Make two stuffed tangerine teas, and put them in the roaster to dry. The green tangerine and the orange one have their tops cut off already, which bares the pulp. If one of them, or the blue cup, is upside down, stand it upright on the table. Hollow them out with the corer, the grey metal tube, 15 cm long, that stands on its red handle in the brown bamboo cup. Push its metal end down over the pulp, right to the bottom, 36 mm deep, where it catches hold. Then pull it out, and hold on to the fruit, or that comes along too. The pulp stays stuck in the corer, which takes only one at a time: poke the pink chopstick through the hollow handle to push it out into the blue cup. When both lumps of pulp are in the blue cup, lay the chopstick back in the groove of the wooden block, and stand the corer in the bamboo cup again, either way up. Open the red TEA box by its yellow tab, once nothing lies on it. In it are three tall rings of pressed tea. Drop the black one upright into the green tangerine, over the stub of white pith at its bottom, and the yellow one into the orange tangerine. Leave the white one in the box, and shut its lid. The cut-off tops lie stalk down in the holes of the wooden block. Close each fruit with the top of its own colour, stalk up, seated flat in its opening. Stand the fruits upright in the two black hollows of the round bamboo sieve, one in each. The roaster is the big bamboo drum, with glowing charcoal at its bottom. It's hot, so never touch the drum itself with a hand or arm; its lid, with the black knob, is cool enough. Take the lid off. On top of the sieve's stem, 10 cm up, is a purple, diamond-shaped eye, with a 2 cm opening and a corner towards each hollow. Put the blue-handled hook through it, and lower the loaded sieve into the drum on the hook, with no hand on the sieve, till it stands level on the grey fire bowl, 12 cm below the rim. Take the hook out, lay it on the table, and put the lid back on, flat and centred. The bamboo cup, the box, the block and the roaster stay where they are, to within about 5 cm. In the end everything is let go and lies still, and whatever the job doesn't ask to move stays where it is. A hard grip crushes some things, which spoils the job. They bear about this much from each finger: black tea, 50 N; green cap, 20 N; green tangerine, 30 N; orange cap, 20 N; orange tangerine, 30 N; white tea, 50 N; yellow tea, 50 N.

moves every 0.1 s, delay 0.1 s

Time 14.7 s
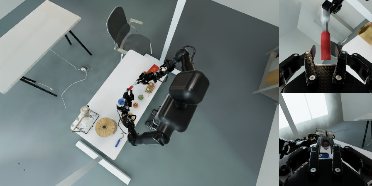C573 R491747351409502460461521590027e590703398 L474762341508483598439421492053e488740229

L500499508
L500499507
L500499506
L500499503500501500460
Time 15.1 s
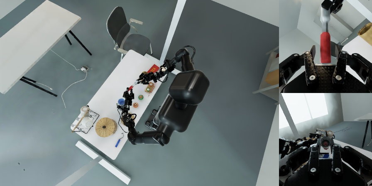C573 R491747351409502460461521590027e590703398 L474761344508483598439421492053e488740231

L500499501500500500460
L500499501500500500468
L500500501500500500483
L500500500500500500483
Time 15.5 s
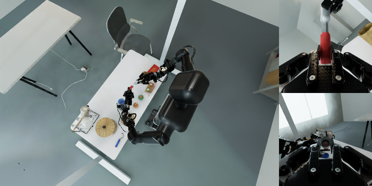C573 R491747352409502460461521590027e590703398 L474761345509483598439421492026e488740232

L500500500500500500483
hold
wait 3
R500500500500500500524
R500500500500500500524
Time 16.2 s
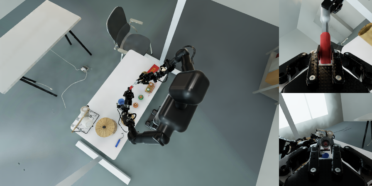C573 R491747352409502460461521590029e590703398 L474761345509483598438422492026e488740232

R500500500500500500519
R500500500500500500505
hold
hold
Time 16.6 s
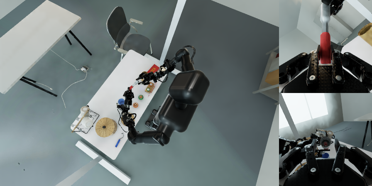C573 R491747352409502460461521590049e590703398 L474761345509483598438422492026e488740231

hold
R513500506 L500501493
R527500513 L500502486500500502490
R522502513 L499503487
R516515507503501496535e518502500 L501502492498501506490
R516527500505500493535e515506499 L506500496497503511490
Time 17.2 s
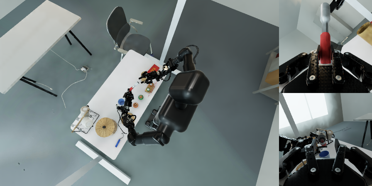C573 R499747354409503459461520590055e595702398 L474762341510484598441419493026e488739229

R515527501504501493524 L504500496497503510490
R510527498504500493507 L504500498498502510490
R508533494506500492500 L505500500497502511490
R508537492507500492500 L506499501497503511490
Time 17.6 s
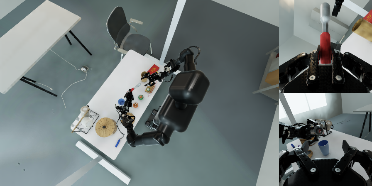C573 R504759354410515460463518591084e599704398 L477762340516490598454411498026e486737227

R506522494503500495500e502509499 L503499500499502507490
R505522494503500495500e502509498 L502500500499502507490
R507530494506500493500 L505501500497502510490
R508536491507500491500 L505500500497502512490
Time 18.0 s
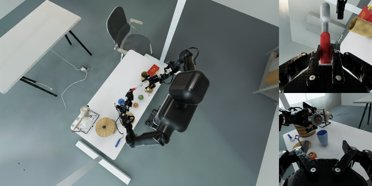C573 R506770351411526462464515592084e598707397 L479762340520495598466406502026e485736226

R505522494504500495500 L503499499499502507490
R505521492504500495500 L502500500499502507490
R506530491506500493500 L505502500498502510490
R508535487506500492500 L506500500498503512490
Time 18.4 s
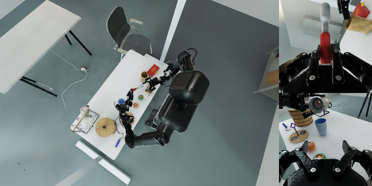C573 R508781348414537465466511593084e595710397 L480763340523500597479402505026e483734225

R505522492504500495500 L504500500498502507490
R505522491504500495500 L502500500498501507490e501500497
R505529491507500493500 L505501500498502510490e500499497
R507533487507500492500 L506501500498503511490
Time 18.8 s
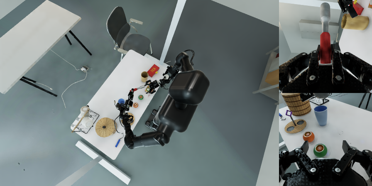C573 R510792345418547468468506594084e592715395 L482763341526506596493401508026e483732224

R507533486507500493500e492520492 L507503499498504513490
R508534485507500493500e493522490 L506502500498504515490
R506524489505501495500 L504501500498502511490
R504516491503500496500 L505500500498503512490
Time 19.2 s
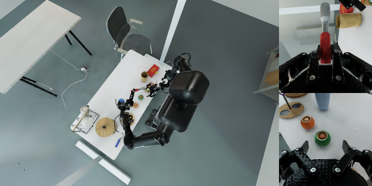C573 R513805341423559474469500595084e588722392 L485764341529514595512401511026e481730224

R503515494504500496500 L508503500497504516490
R502510497502500498500 L508502500497504518490
R502503497 L508502500497505518490
L508502500497505517490
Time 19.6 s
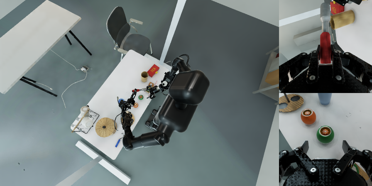C573 R513809338425562476469498595084e586725390 L488765340530524592535407513026e480727223

L508502500498504518490
Re507503499 L508502499498504518490
Re508503499 L508503499498505517490
R501501502 L508502500498505518490
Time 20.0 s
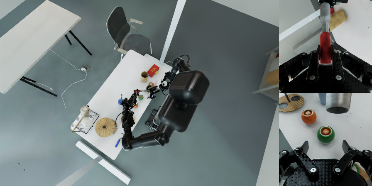C573 R514809338425562476468498595084e587725390 L492767340528535589559420513026e478724223

L508503500498505518490
L508502500498505518490
L507503499498504518490
L508502499498504518490
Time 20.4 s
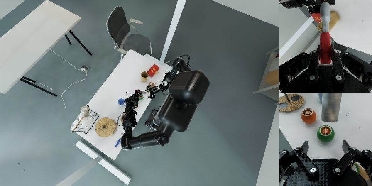C573 R514810338425562476469498595084e588725390 L495769340523544587579439510026e476721224

L508503499498505518490
L508502499498505518490
L509502499498505517490
Re506503499 L510502500499505517490
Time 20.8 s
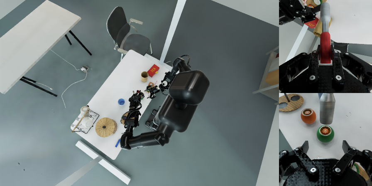C573 R514810338425562476469498595084e588726390 L497770339516552584593463506026e475719225

Re507503499 L509503499499505517490
L510504499499506517490
L510505498498506518490
L508508499499503511490
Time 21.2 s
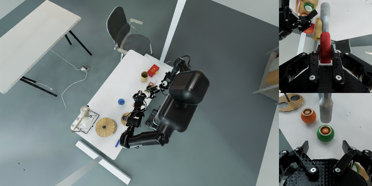C573 R514810338425562476469498595084e590726390 L500772338507556582599489499026e474719228

L506509501500502504490
L502510500
L501509500500500501490
L501509500
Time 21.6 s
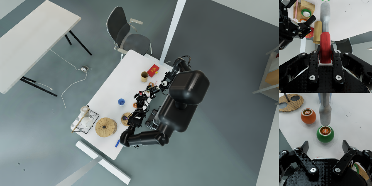C573 R514810338425562476469498595084e590726390 L502775338505557582600496497026e475720230

L502509500500500501490
L501509499
L502507500499501501490
Re505503499 L501505500
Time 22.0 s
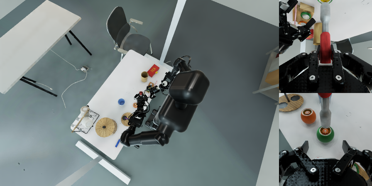C573 R514810338425562476469498595084e590726390 L502778338504557582600498496026e475721230

Re505503499
hold
hold
hold
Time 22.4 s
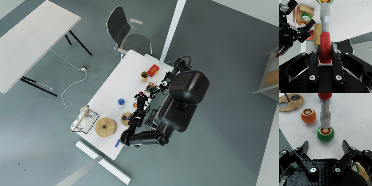C573 R514810338425562476468498595084e591727390 L502779338504557582600499496026e475722230

hold
L500504500
L500507500
L500509500
L501510500
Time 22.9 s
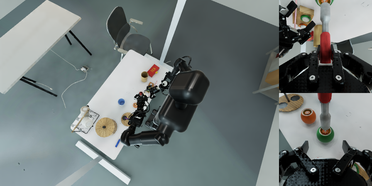C573 R514810338425562476469498595084e591727390 L502781338504557582600499496026e476722231

L501510500
L501509500
L501509500
L501510500
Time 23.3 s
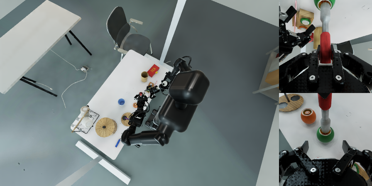C573 R514810338425562476469498595084e591727390 L502784338504558582600499496026e476724231

L501510500
L500510500
L500509500
L500509500
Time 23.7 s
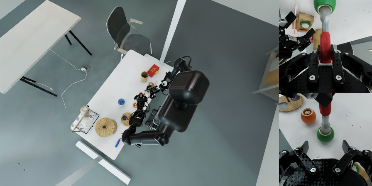C573 R514810338425562476469498595084e591727390 L502788338504558582600499496026e477726232

L501509500
L501509500
L501506500
L500506499
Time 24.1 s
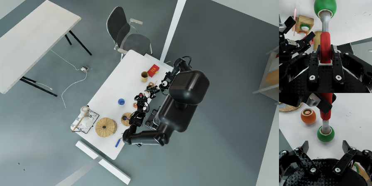C573 R514810338425562476469498595084e591727390 L502791338504557582600499496026e478727232

L500508499
L500508499
L501506499
L501504499
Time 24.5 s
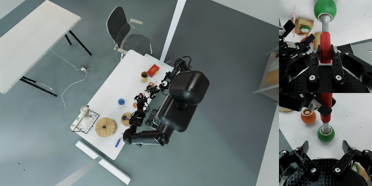C573 R514810338425562476469498595084e591727390 L502793338504557582600499496026e479728233

L501504498
L501504498
L500504498
L500504498
L500504497
L501504497
L501504497
R489509497 L500504497
R481516496 L500504497
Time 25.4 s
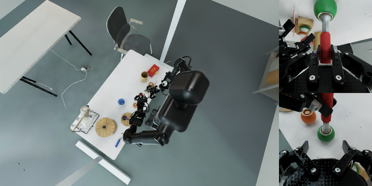C573 R513810339425562477469498595084e591727389 L502793339504556582600499496026e479728233

R480515494 L500504497
R483511493 L501504497
R485509493 L501504497
R488507494 L500504497
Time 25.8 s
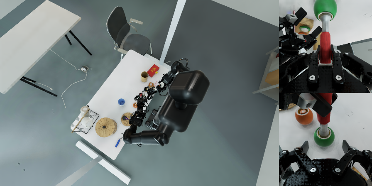C573 R507816337426563477469498595084e586732386 L502793339504556582600499496026e479728233

R490506496 L500504497
R494503497 L500504497
R495502497 L501504497
R495503497 L501504497
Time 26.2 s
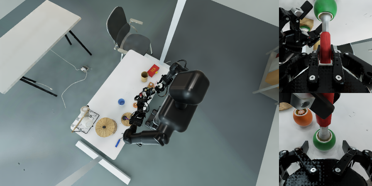C573 R503819336426563477468498595084e583734384 L502793339504556582600499496026e479728233

R494503497 L500504497
R494503497 L500504497
R495503497 L500504497
R495502497 L501504497
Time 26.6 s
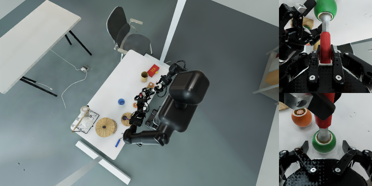C573 R502820336426562477468498595084e582735382 L502793339504556582600499496026e479728233

R497501498500500500494 L501504497
R499500499500500500494 L500504497
R499499499500500500488 L500504497
R499499499500500500488 L500504497
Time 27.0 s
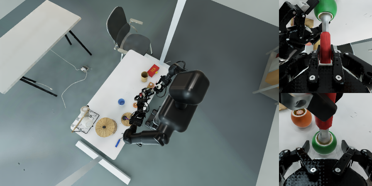C573 R501821335426563477468498595078e581736382 L502793339504556582600499496026e479728233

R499499499500500500488 L501504497
R499500499500500500488 L501504497
R500500499500500500488 L500504497
R500500501500501500491 L500504497
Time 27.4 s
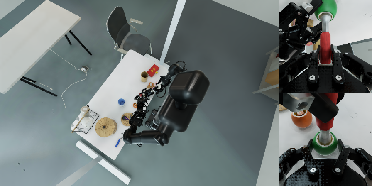C573 R501820335426562476468498595063e581736382 L502793339504556582600499496026e479728233

R500500502500501500494 L501504497
R500500502500500500494 L501504498
R500500501500500500494 L500504498
R500500501500500500504 L500504497
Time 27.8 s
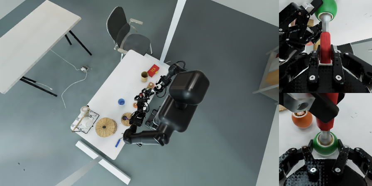C573 R501820335426562476468498595062e581736382 L502793339504556582600499496026e479728233

L500504497
L500504497
L500504497
L500504497
L500504497
L500504497
L500504497
L500498497
L500493497
L500483498
L500474501
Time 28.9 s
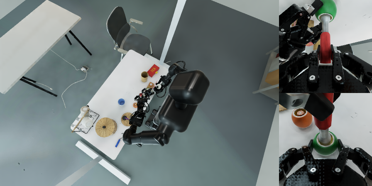C573 R501820335426562476468498595061e581736382 L502792338504558581600499496026e478727232

L500469502
L500468502
L499479501
L498491501
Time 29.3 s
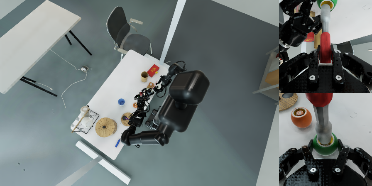C573 R501820335426562477469498595061e581736382 L503782338505558581600498496026e476723231

L498498500
L499498501
L499498501
L499498501
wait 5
R500500500500500500519
R500500500500500500519
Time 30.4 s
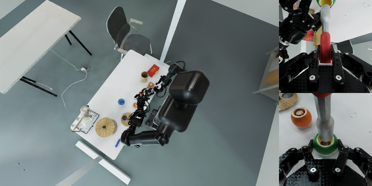C573 R501820335426563477469498595065e581736382 L502780338504558582600499496026e476722231

R500500500500500500515
hold
hold
hold
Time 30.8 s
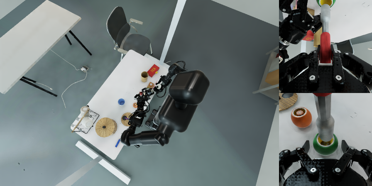C573 R501820335426563477469498595080e582735382 L502780338504558582600499496026e475722230

hold
R511488504 L494483498
R521476507 L488467497
R523479515502498499494 L476471494
R519486519503495498494 L468484491
R517489520504494497488 L463491489
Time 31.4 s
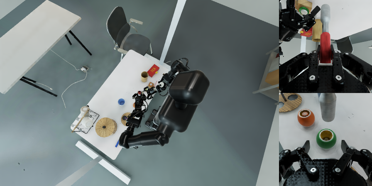C573 R508813337427563475466498594077e586729388 L497771337506557582600498495026e473716227

R515493522505492496488 L462491489500500501490
R514497524506490495488 L462490488
R512498527506490496488 L462490488
R513497527506490496488 L463489488
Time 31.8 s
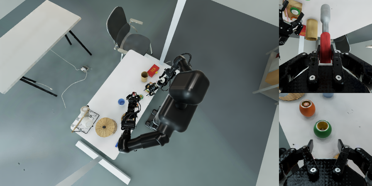C573 R514811345435569470454495589062e589720393 L483767333506557582600498494026e473709221

R515498528507490495488 L463490488
R515497527507491494488 L463490488
R516497527506491494488 L464491487
R518497528506490495488 L464491486
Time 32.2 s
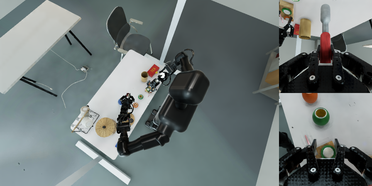C573 R521810354445577466441493580045e591711396 L470763329506557582600498494026e473704217

R518498528507491495492 L465493486
R520498528507491494500 L468497487
R523498529507489493500 L470501487
R519499528506491494500 L474502488
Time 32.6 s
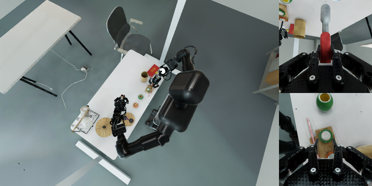C573 R530809363458584465429493570036e592705398 L457760324506557582600498494026e473701215

R519500526506492495500e508492501 L481503491
R523501526506491494500e508492501 L487502494
R523501525506493494500 L490503495
R513500516504496497500 L495502497
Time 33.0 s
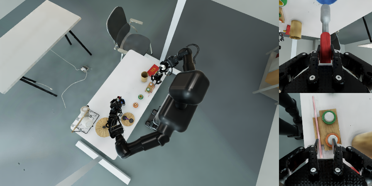C573 R540810373470590468420495559036e594701398 L450761321505557582600498495026e473701215

R510500513503496497500 L499502499
R512501513503495497500
R511500514503496497500
R510500511502497497500 Le499495502
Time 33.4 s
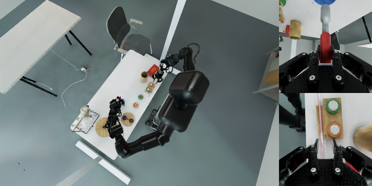C573 R545810378476592470416496554036e595699398 L449761320505557582600499495026e473701216

R508500509502497498500 Le499495502
R507501507502498498500e494494500
R506500507501498498500e492493500
R503499507 L500502499
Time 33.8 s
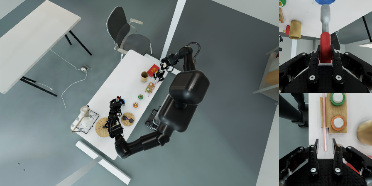C573 R549810381481594471413498550036e594697398 L449761321505557582600499495026e473700216

R504500507502498499500 L500502499
R505501505
R503500503
R502500501
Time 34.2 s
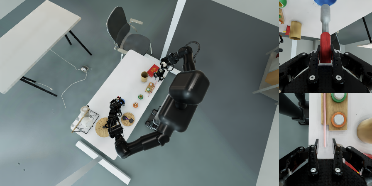C573 R549810383482594472413498549036e593696398 L449761320505557582600498495026e473700216

Re496497500
hold
hold
hold
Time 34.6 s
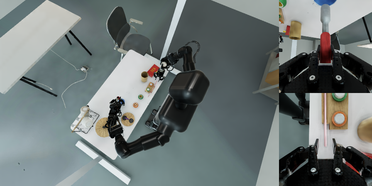C573 R550810383482594472413498549036e592696398 L449761320505557582600498495026e473700216

hold
hold
hold
hold
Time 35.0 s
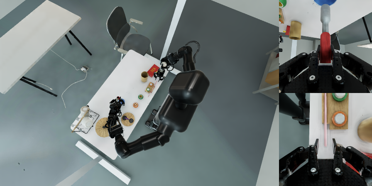C573 R550810383483594472413498548036e592696398 L449761320505557582600498495026e473700216

hold
R498509497
R497517495
R499514495
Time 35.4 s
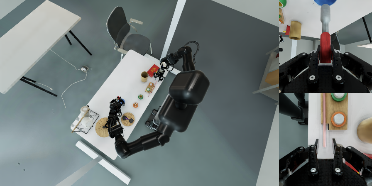C573 R549812383482594472413498549036e591697398 L449761320505557582600498495026e473700216

R499512496
R498511497
R499511496
R499509496e490505498
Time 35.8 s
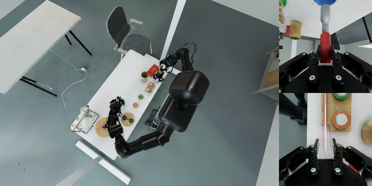C573 R549817381482594472413498548036e588701398 L449761320505557582600498495026e473700216

R499507497e490503498
R498506499
R497506499
R500507498
